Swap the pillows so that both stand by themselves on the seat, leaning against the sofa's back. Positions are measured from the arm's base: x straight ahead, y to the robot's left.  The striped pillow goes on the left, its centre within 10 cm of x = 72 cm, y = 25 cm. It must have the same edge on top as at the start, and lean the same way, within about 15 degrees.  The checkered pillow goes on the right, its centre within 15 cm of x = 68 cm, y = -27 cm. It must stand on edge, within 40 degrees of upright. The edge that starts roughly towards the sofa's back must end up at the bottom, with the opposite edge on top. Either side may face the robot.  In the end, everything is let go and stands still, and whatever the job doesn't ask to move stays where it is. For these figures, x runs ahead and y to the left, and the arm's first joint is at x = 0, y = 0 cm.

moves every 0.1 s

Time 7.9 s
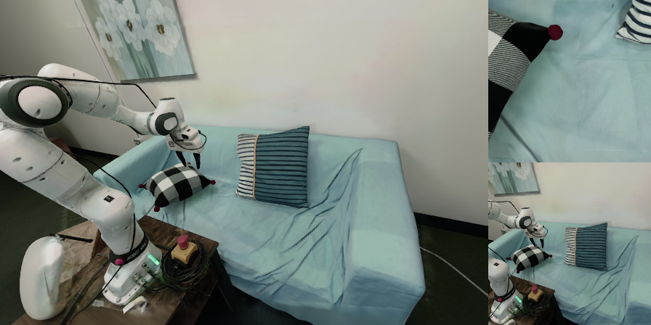C532 R417633468501600503588500453084e368516372

R489502509500494500500
R477504519500487500500
R473505523500485500500
R468506529500483500500
R467506533501482500500
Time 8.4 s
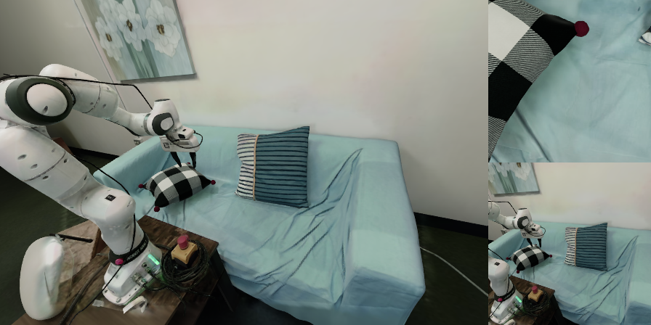C532 R409635473501600503594500466084e369516374

R472506531501483500500
R470506533501482501500
R469507534501481501500
R472506532501483501500
R470506534501482501500
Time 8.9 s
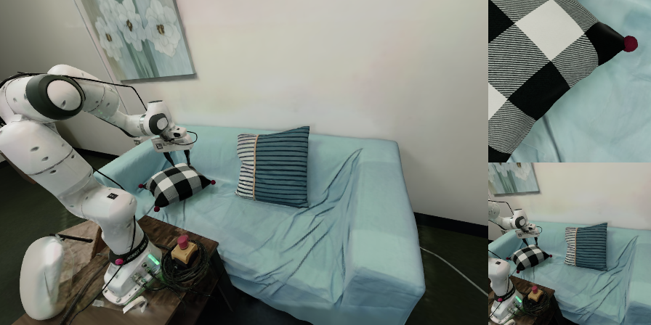C532 R397637482501600503599499488084e370516381

R468506535501481501500
R471506532501483501500
R469506534501483501500
R468507535500481501500
R472506533500483500500
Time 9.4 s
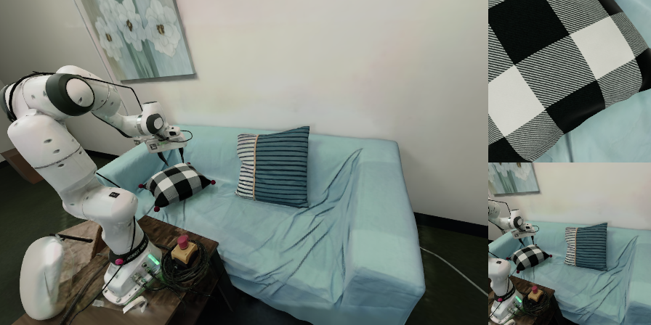C532 R385639492499600503599500510084e371517388

R471507534500482500500
R470508536501481500500
R472507534501482500500
R471509536501483500500
R470511538501483499500
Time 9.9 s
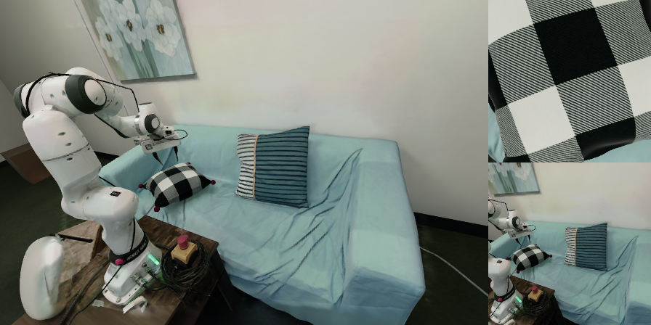C532 R374642502498600503595501531084e372520398

R469512541501483499500
R468514543501484500500
R468515544501485500500
R469516545502486501500
R470517545502487501500
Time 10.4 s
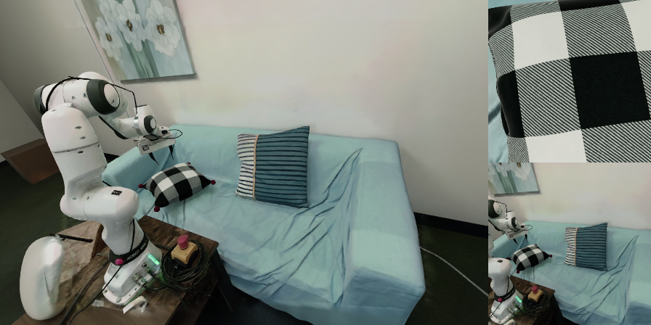C532 R362646515497600503588501548084e373524409

R470518545502488501500
R472518543502489500500
R479514535502491500500
R482512532502492500500
R485509529502493500500
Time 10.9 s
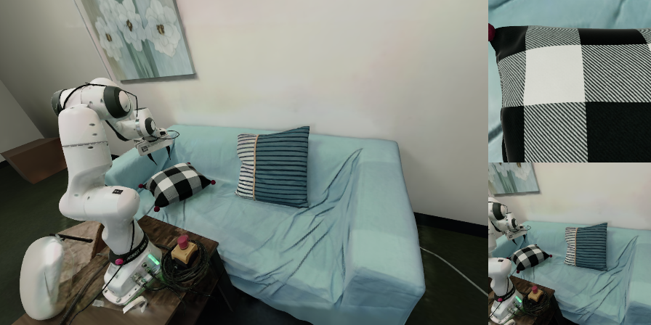C532 R353652525496600504582501557084e373531420

R487508527502494500500
R488507524501495500500
R490506520501495500500
R492505517501496500500
R493504515501496499500
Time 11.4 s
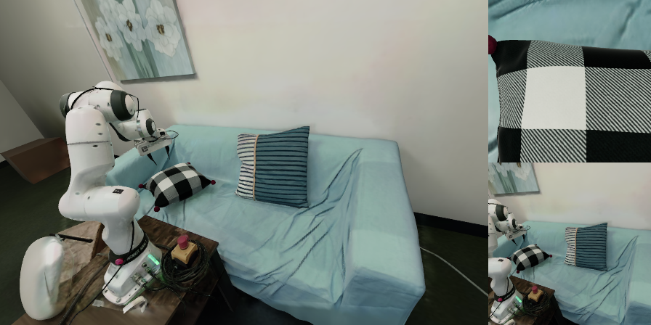C532 R349654531495600505579501561084e372534425

R494503514500496499500
R493503513500496499500
R494503513500497499500
R496502510
R498501507
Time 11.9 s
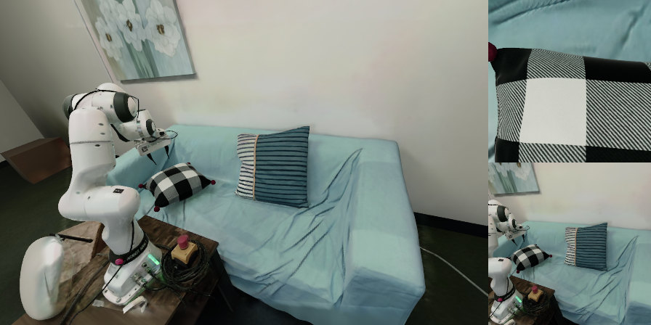C532 R347655534495600506578501563084e372536428

R500500505
R501500504
R501499503
R501499503
R501499503
R501500503
R501500503
R501500502
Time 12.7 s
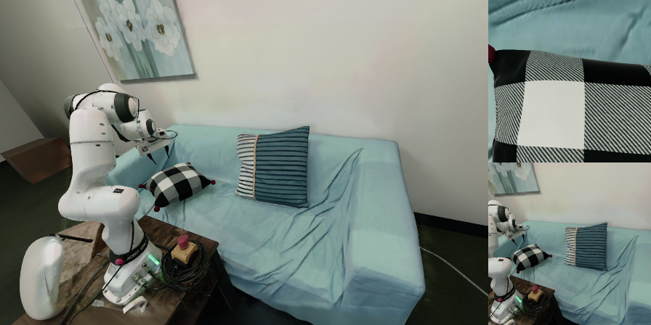C532 R347655535495600506577500563084e372537428

hold
hold
hold
hold
hold
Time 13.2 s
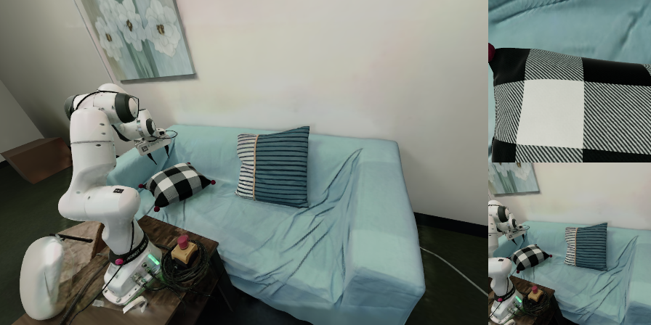C532 R347655535496600505577500564084e372537429

hold
hold
hold
R492506511501500501500
R483512521502500502500
R476517531503501502500
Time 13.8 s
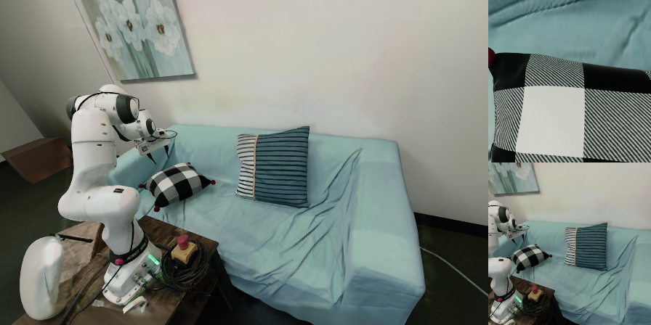C532 R345656538495600506576500564084e371539431

R479516528502501502500
R478518532503502502500
R477519535503503502500
R475520540504504502500
R480516533503504502500
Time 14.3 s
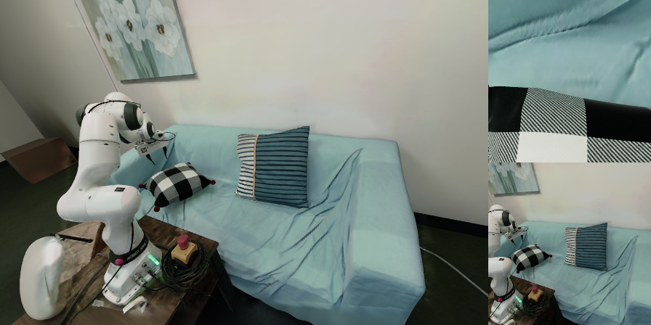C532 R336662548492599508576501565084e369549439

R479519533503504502500
R479522534503504502500
R478524536504504502500
R478531535504503502500
R479537534504503502500
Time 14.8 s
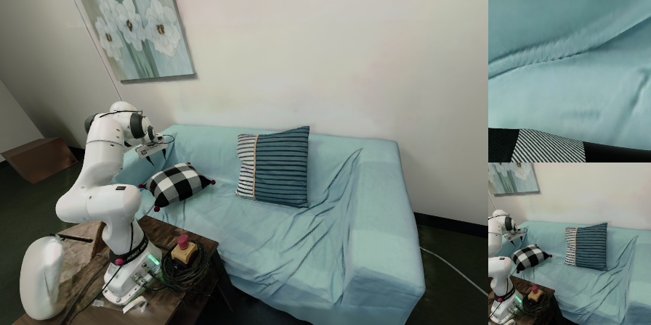C532 R328671558490599511577501564084e365561446

R483536530504503502500
R486540528504504502500
R489542526504504502500
R491536523504503502500
R493538520505503502500
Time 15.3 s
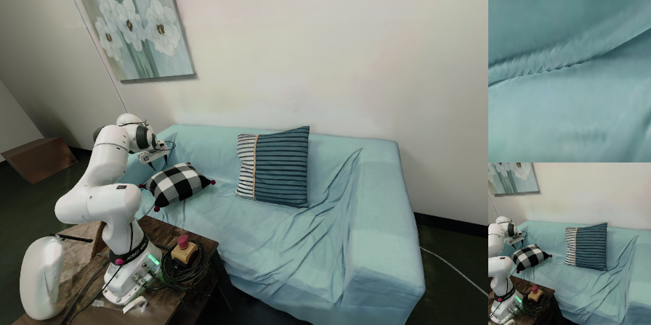C532 R324686563489599511577501563084e362575452

R494541518505503502500
R496533516505503502500
R496536515505503502500
R496539516505502502500
R496532515505502502500
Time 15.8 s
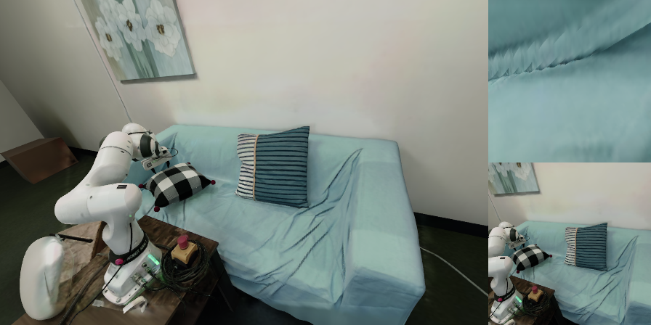C532 R323700565488599512578502563084e360586454

R501524507504502502500
R507516499504501501500
R513507489504499501500
R516501479503497501500
R521498467502496501500
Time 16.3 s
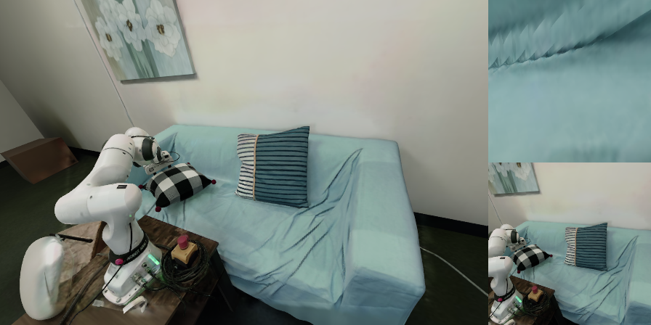C532 R323707564487598515577500564084e361589454

R526494458501495501500
R530491450500494501500
R531489445500493501500
R531488441500492501500
R531488439500492501500
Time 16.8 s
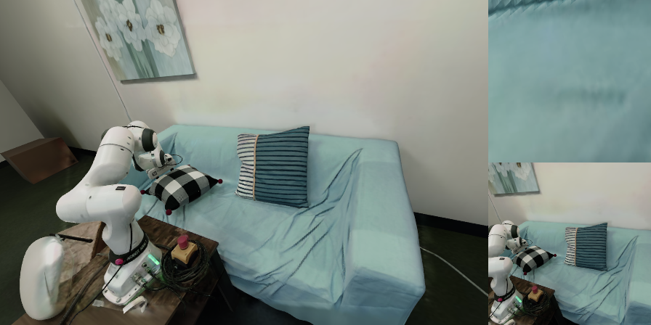C532 R332708551487598515572499570084e367577452

R524487449500495501500
R524487449500495502500
R524487449500495502500
R521487455501495502500
R525487453501495502500
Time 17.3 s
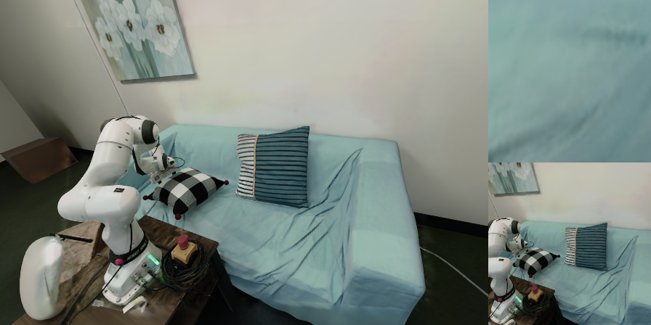C532 R340708538486598512566500575084e374567449

R528487452501495502500
R527487455501495502500
R529487454501495502500
R531487453502495502500
R529487454502495502500
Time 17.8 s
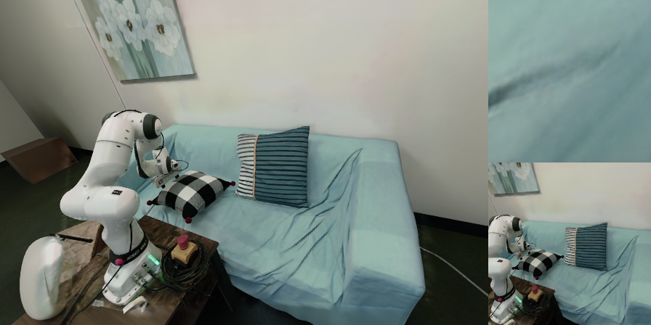C532 R350708525485598511561501580084e381561446

R532487454502496502500
R533486454502496502500
R532486457502496502500
R534485457502497502500
R535485458502497502500
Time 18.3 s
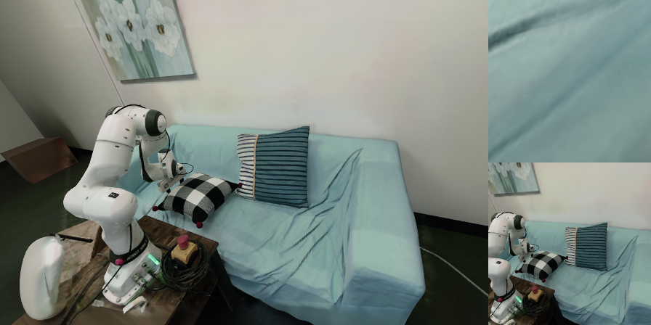C532 R361708512484598509556501583084e389556441

R534485460502497501500
R535485460502497501500
R535485460503497501500
R533486462503498501500
R534486462503498502500
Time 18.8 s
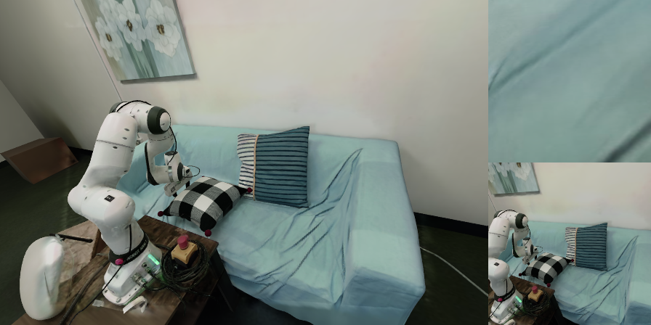C532 R375708501483598508553502585084e398552435

R535486462503498502500
R533485465503498501500
R535485465503498501500
R535485465503498501500
R533485467503498501500
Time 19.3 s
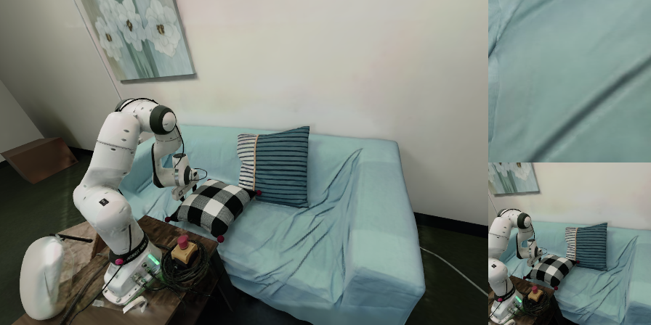C532 R388708489483598507550502587084e407549429

R535485468503499501500
R536486469504500501500
R534486472504500501500
R535486472504500501500
R536486472503500501500
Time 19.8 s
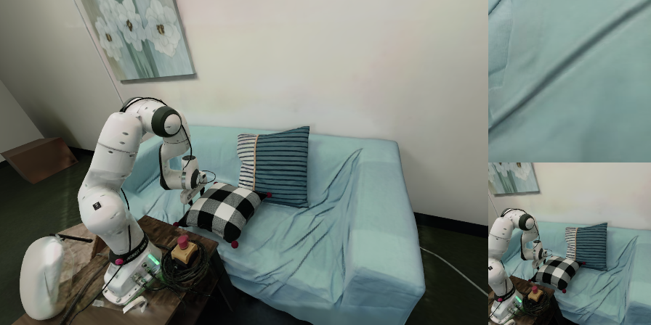C532 R403708480482598507549502587084e416548420

R535486474503500500500
R537486473
R538486472
R535486473
R536486472
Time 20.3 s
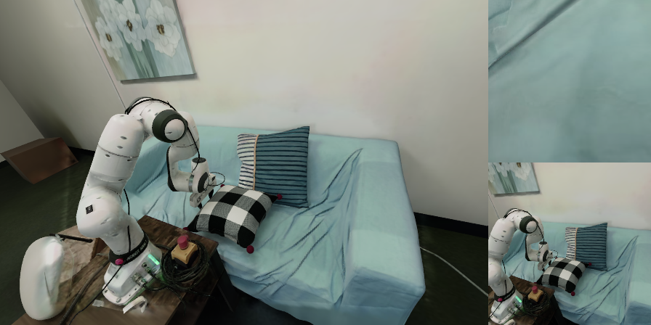C532 R417708472482598509549501587084e424548411

R538487472
R536487474
R537487474
R539488474
R534488478
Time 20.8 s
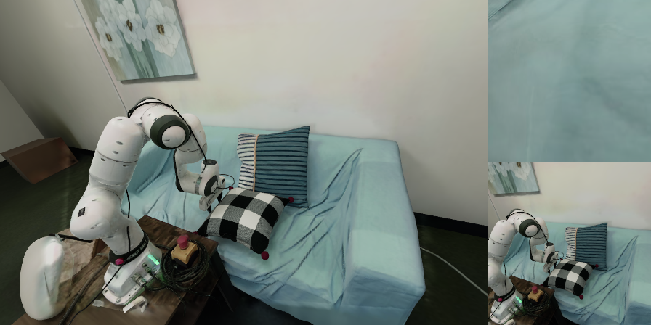C532 R432707462481598509549501587084e429548400

R532489481
R527489484501499500500
R523490486
R518491490
R515492492
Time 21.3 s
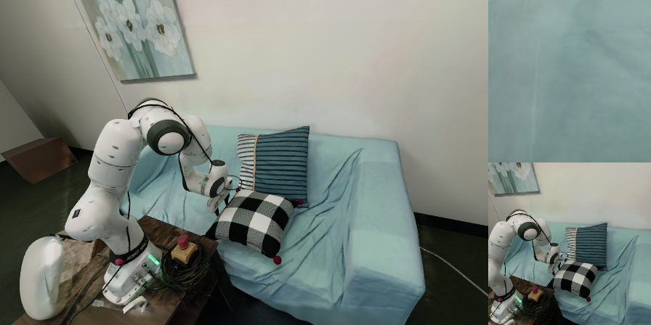C532 R442706456482598509548501588084e432547393

R512493494
R510493495
R509494495
R508494495
R508495496
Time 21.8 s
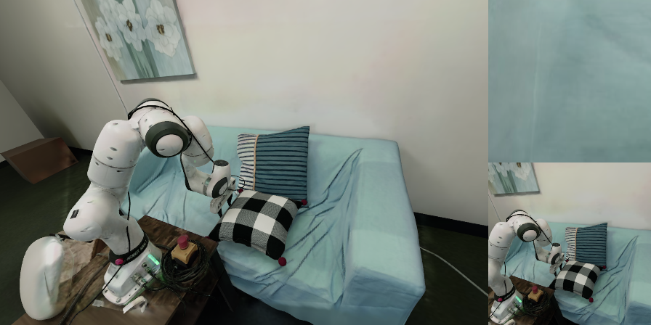C532 R446706454482598508547501588084e433547391

R508495496
R506495497
R503495499
R500495500
R499495501
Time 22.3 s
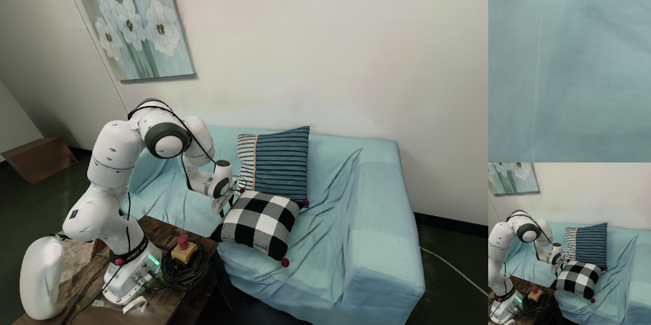C532 R448706453482598508547501588084e433547389

R499495501
R499495501
R499495501
R499495501
R499496500
R498497499
R497499499
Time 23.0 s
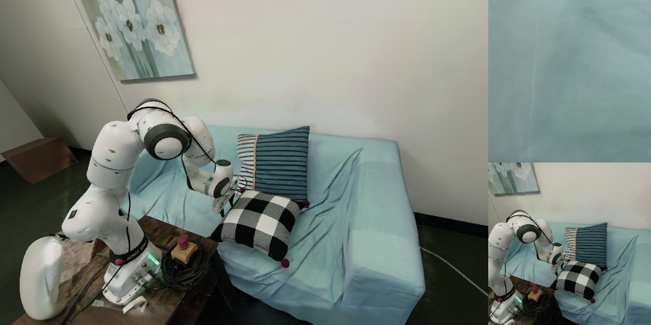C532 R449705453482598510548500588084e434547388

R496499499
R496499499
R496499499
R496499499
R496499499
R496499499
R496499499
R498499499
hold
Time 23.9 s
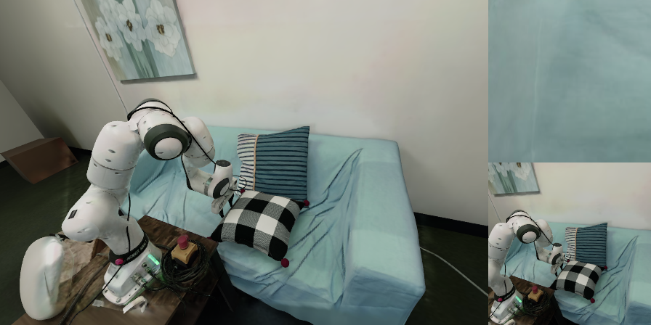C532 R448705453481598509548501588084e433547387

hold
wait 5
R496481503
R492463505
R494442503
R498428497
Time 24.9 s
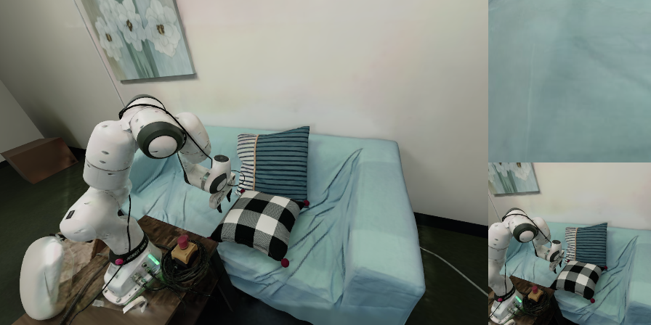C532 R446695457480597513549498587084e429542384

R503421491497499498500
R505420487496499497500
R513424486497503496460
R521428487498506496460
R533446488499512495460
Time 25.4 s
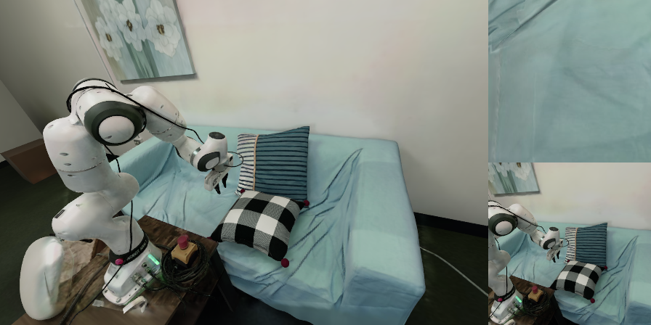C532 R449667458481597516553496585044e411526375

R543463490501516495460
R538478493501514496463
R541487499504516496480
R547490506506519496500
R541492508506517496500
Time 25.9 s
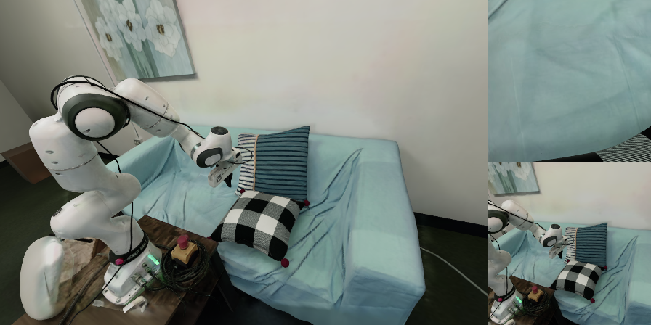C532 R462661453489597521567491574000e404523375

R545494511507518496500
R547496515508520497500
R540497516507517498500
R543498516508518498500
R547498516509520497500
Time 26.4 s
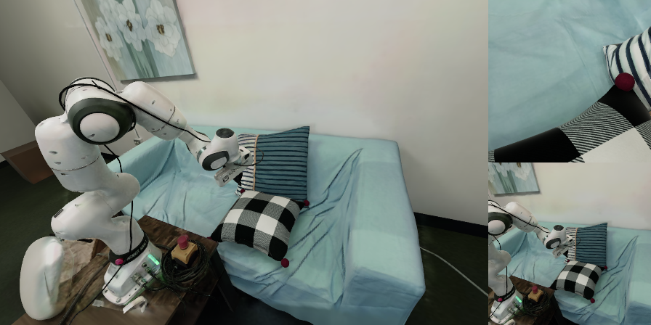C532 R475660453499596529581484557000e408525374

R540499515507517497500
R543500514507518497500
R547500515508520497500
R541500514507516498500
R544501513507517498500
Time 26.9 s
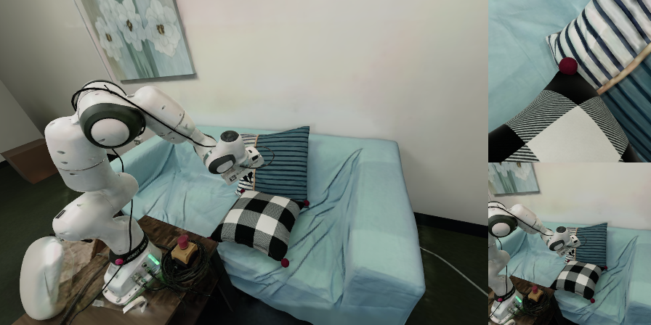C532 R489660453510593535590477537000e414528374

R549503513508519497500
R542503513507516497500
R544504513507517497500
R547504513508519497500
R541504512506516498500
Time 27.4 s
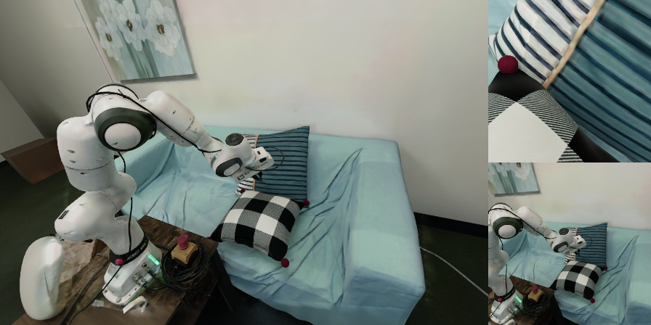C532 R503660454522589539594471515000e419532376

R544505513507518498500
R548505513508520498500
R541505512506516498500
R543507512507517498500
R547507512508520497500
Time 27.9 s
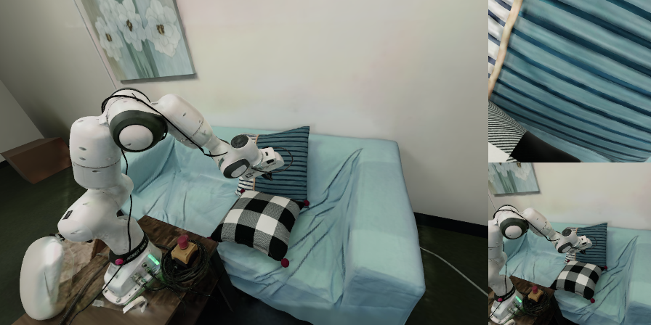C532 R516659454533586540594467493000e424536381

R541507511507517498500
R542513517506515498500
R544518522506515498500
R542520523505513498500
R539527529504510499500
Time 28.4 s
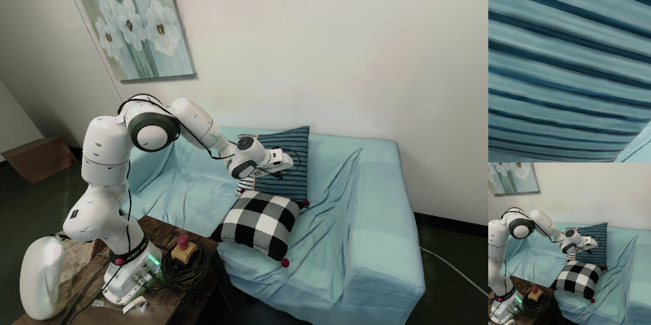C532 R529661457542582538590465474000e428542388

R534530531503507499500
R531531530502505499500
R524526524502503499500
R521524522
R519521519
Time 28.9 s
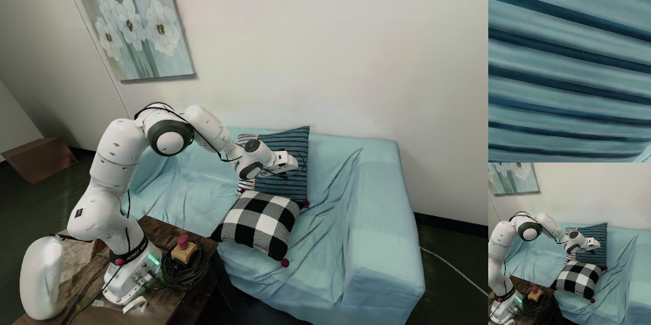C532 R536668464544581538589466470000e434550395

R518519517
R516519517
R513518516
R512518515
R511517514
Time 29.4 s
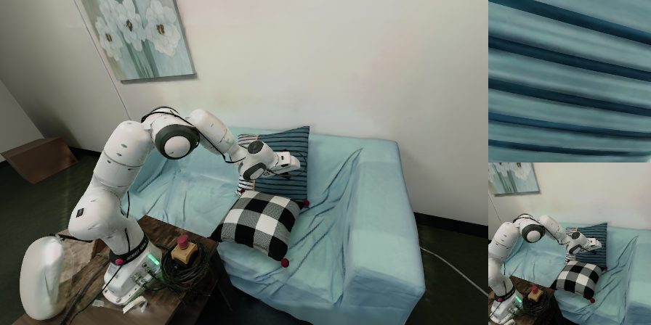C532 R539671467545581539589465470000e436554397

R510517513
R509516512
R508515511
R506513509
R505512507
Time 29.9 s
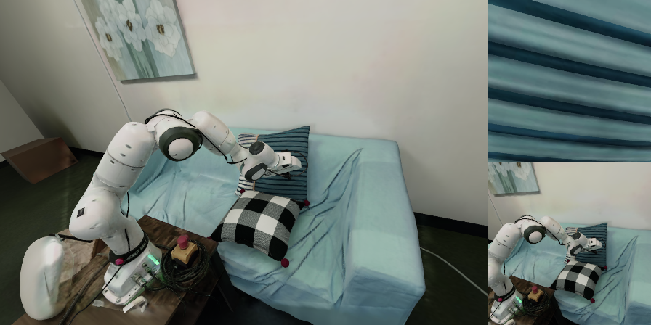C532 R541673469545580539589465470000e437557399

R504511506
R504511506
R504511506
R504511506
R503512506
R503512506
R502511506
R502509505
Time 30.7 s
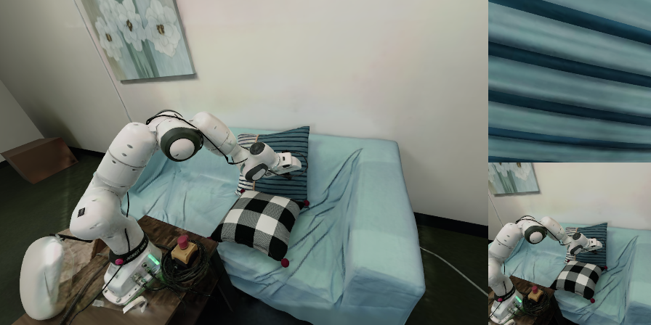C532 R542674469545580539588465469000e437558400

R502507503
R502506503
R501504502
R501503501
R500502500
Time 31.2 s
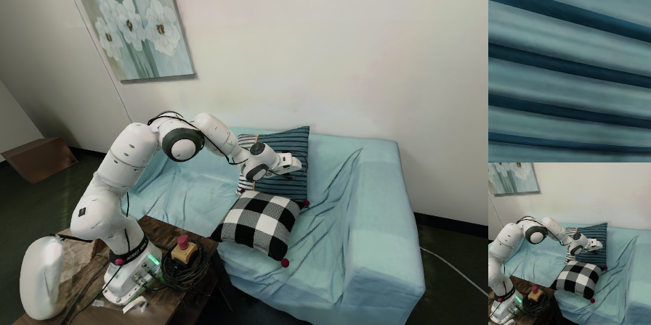C532 R542675470545580538588465469000e438559401

R500503500
R499503500
R499503500
R499503500
R499502500
R499502500
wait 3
R501503503
R503504505
R504504507
R504504508
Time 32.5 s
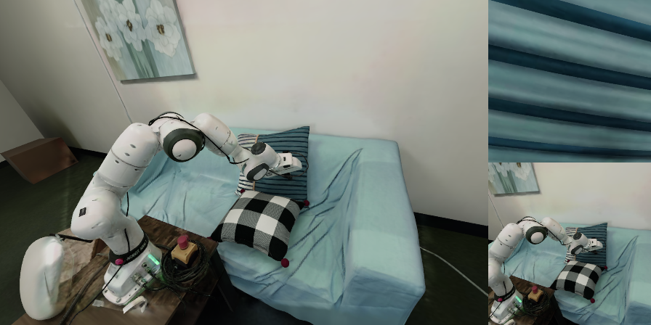C532 R542676471545581538589466469000e438560402

R505505508
R505505507
R505505507
R506505508
R505505507
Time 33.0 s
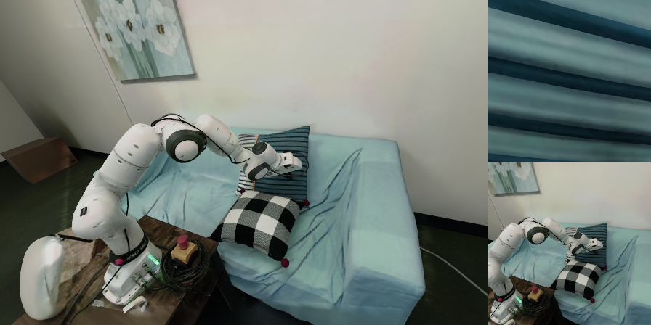C532 R544677473545581538589466469000e438562403

R506506509
R500500500
R500500500
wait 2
R501502503
R503504507
R499504509
R494504512
R484503516501499501500
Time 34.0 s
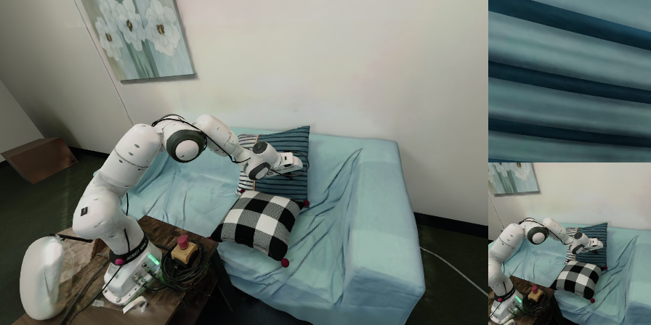C532 R544677474545581537588466469000e438563405

R474503521
R461503527501498502500
R448503533502498502500
R438503537502497503500
R445503534502497503500
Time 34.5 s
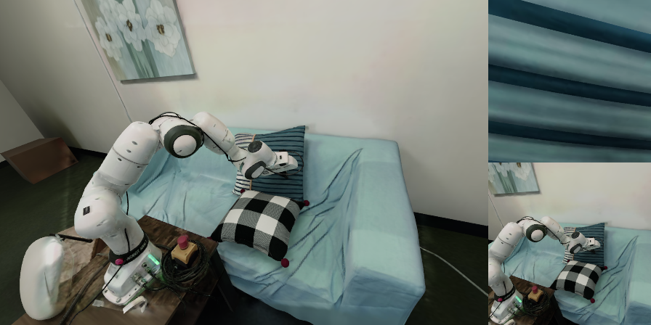C532 R537677478544582537589466469000e435560407

R442503537503497503500
R440503539503497503500
R435503541504497503500
R445503536503497502500
R442503537504497503500
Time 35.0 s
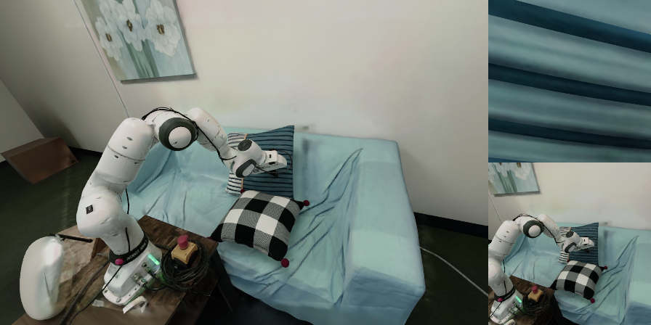C532 R525677484542582538590468470000e430556411

R441503539504497503500
R436503541504497503500
R446502536503497502500
R443502537503497502500
R441502539503497502500
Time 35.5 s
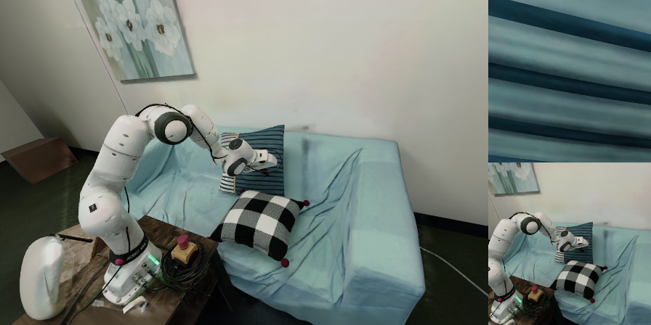C532 R512677491540583540591471470000e425553415

R437502541504497503500
R446502536504497502500
R445502537504497502500
R443502538504497502500
R439502540504497502500
